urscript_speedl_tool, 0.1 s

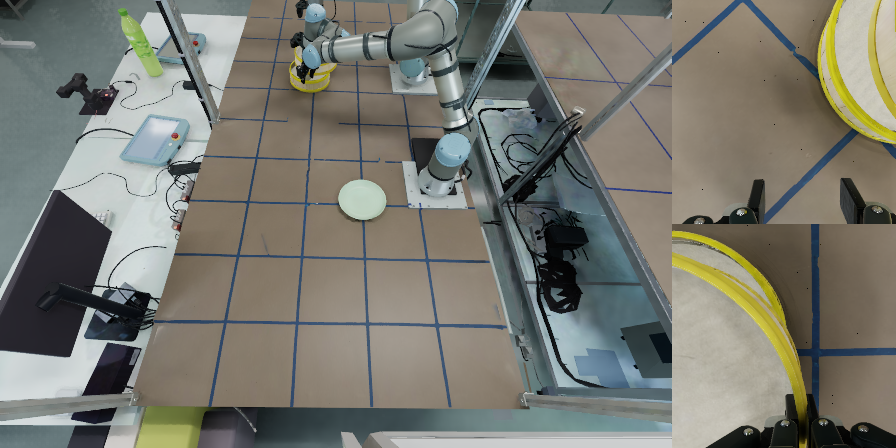R -73 872 1593, 0 100 0, 0 0 100, 8. L -108 871 1277, -16 97 16, 69 0 73, 54. Camera 1012, 3 88 48, 100 -4 0

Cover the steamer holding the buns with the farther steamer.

speedl(in_tool([0.015, -0.004, -0.001, 0.00, 0.00, 0.00]), a=5) # right
rq_move(255) # right
speedl(in_tool([0.000, 0.000, 0.000, 0.00, 0.00, 0.00]), a=5) # left
rq_move(101) # left
